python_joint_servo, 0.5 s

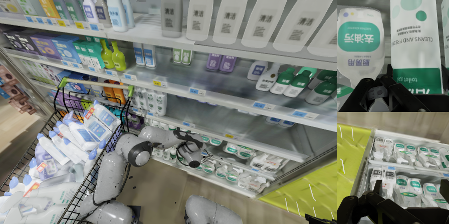R joints -22 -69 -47 -125 -28 87 -50, -16 -630 454, 40 -7 -91, 16 99 0, 89. L joints -17 40 -36 -109 125 126 -132, 566 -248 128, 89 -14 -43, 16 99 2, 69. Camera -88 -55 1134, 68 3 -73, 3 -100 -1
right.servo_j([-0.377, -1.208, -0.829, -2.179, -0.490, 1.520, -0.872])
right.gripper.move(0.089)
left.servo_j([-0.294, 0.697, -0.629, -1.905, 2.175, 2.192, -2.304])
left.gripper.move(0.069)

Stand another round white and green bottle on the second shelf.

left.servo_j([-0.290, 0.693, -0.635, -1.916, 2.170, 2.214, -2.289])
left.gripper.move(0.030)
